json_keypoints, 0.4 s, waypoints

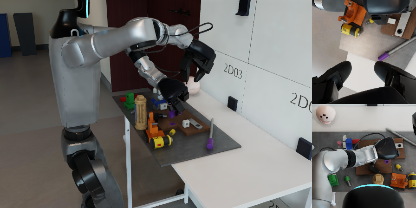R 331 -163 221, -23 -7 -97, 93 26 -24, 34, tips -16 63 128, -16 106 125, -50 44 59. L 334 -51 57, 27 3 -96, 9 -100 0, 12, tips 7 74 121, 9 94 127, 46 41 54. Camera -90 -920 514, 34 85 -40, 93 -37 1
{"right": {"points": [358.9, -154.6, 338.0, 306.1, -169.8, 227.9, 356.5, -155.7, 215.0], "thumb": [-15.9, 63.1, 127.9], "index": [-16.5, 105.8, 125.2], "middle": [-50.2, 43.9, 58.5]}, "left": {"points": [302.0, -54.4, 173.0, 335.2, -67.3, 57.2, 332.5, -35.0, 57.4], "thumb": [6.9, 74.3, 121.0], "index": [9.2, 93.8, 127.1], "middle": [46.0, 40.5, 54.2]}}

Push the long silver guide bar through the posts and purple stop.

{"right": {"points": [359.0, -154.6, 337.8, 303.1, -170.7, 228.6, 359.4, -154.9, 214.1], "thumb": [-15.8, 63.6, 127.8], "index": [-16.4, 105.6, 125.1], "middle": [-50.2, 43.9, 58.4]}, "left": {"points": [301.4, -57.9, 158.9, 334.6, -65.1, 43.3, 333.0, -45.1, 43.4], "thumb": [6.9, 74.2, 121.0], "index": [9.3, 93.9, 127.1]}}
